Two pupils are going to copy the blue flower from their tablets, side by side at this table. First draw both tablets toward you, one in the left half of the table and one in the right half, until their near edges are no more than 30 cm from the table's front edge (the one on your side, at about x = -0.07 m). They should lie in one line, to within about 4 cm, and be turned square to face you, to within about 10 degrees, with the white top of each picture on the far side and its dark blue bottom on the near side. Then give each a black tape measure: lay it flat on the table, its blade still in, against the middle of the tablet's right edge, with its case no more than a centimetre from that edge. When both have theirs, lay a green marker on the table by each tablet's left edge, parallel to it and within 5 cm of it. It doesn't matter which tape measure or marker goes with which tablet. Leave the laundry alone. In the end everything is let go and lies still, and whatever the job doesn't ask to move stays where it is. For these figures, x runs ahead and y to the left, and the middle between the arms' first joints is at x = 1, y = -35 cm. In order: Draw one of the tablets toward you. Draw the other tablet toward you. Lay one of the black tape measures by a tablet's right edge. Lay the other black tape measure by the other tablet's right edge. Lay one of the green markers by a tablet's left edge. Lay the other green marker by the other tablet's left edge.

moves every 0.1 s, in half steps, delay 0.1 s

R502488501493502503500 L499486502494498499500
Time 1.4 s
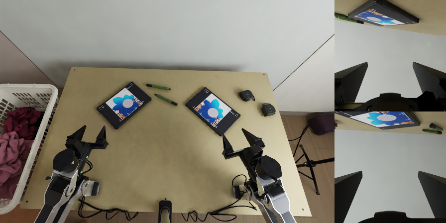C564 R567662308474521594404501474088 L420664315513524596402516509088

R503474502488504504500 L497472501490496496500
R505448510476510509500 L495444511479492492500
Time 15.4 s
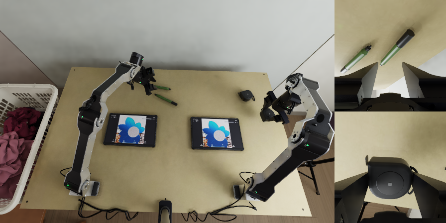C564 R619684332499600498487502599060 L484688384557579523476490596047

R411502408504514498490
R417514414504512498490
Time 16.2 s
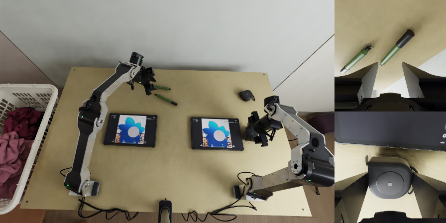C564 R601695314500600498496502600060 L484688384557579523476490596047

hold
hold
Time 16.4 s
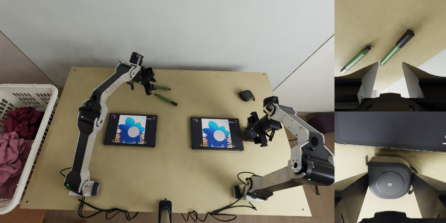C564 R601695314500600498496502600060 L484688384557579523476490596047

hold
R490500501
R479502504
R472500504
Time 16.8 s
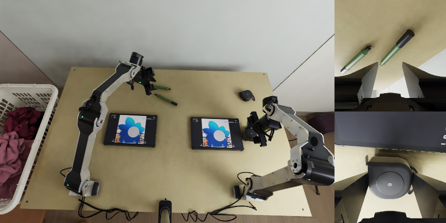C564 R600695315500600499497501600060 L484688384557579523476490596047

R472498499
R480500497
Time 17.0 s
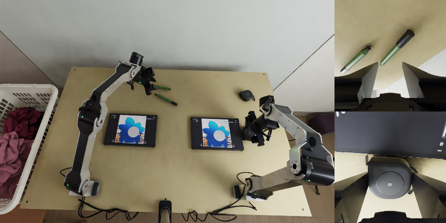C564 R598695315502600499497501600060 L484688384557579523476490596047

R489500498
R494500499
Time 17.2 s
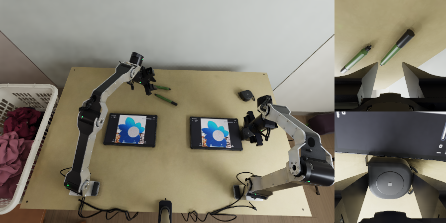C564 R597695315502600499496501600060 L484688384557579523476490596047

R494502499
R494500499501498503514
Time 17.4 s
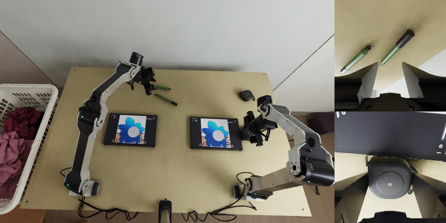C564 R597695315502600499496501600060 L484688384557579523476490596047

R494500499501500503513
R498498499500500500509
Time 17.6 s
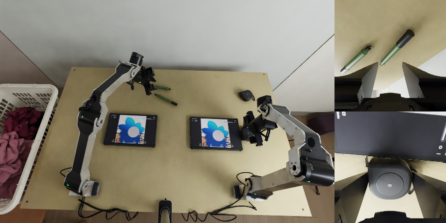C564 R596695315501600499496501600072 L484688384557579523476490596047

R501494498
R501476498
